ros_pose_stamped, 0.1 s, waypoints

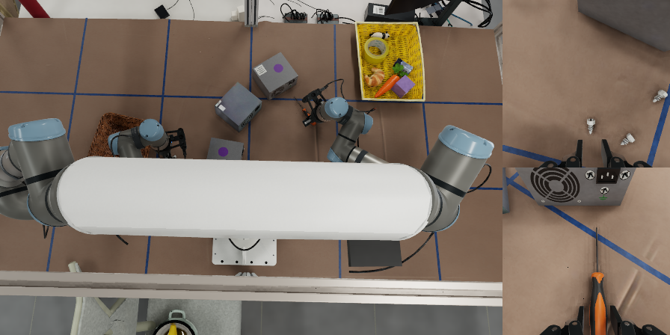R 498 -283 19, 23 15 -96, 56 -83 0, 38. L 310 335 51, -1 0 -100, -97 -25 1, 27. Camera -147 -9 1627, 25 -1 -97, 1 -100 1
right_pose: {position: {x: 0.4978, y: -0.2829, z: 0.0195}, orientation: {x: -0.946, y: -0.292, z: -0.134, w: 0.039}}
right_gripper: {position: 0.0384}
left_pose: {position: {x: 0.3105, y: 0.3346, z: 0.0507}, orientation: {x: 0.790, y: -0.613, z: -0.003, w: 0.003}}
left_gripper: {position: 0.0267}

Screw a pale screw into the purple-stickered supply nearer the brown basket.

right_pose: {position: {x: 0.4990, y: -0.2830, z: 0.0174}, orientation: {x: -0.947, y: -0.291, z: -0.130, w: 0.038}}
right_gripper: {position: 0.0383}
left_pose: {position: {x: 0.3122, y: 0.3297, z: 0.0430}, orientation: {x: 0.793, y: -0.609, z: -0.004, w: 0.002}}
left_gripper: {position: 0.0270}
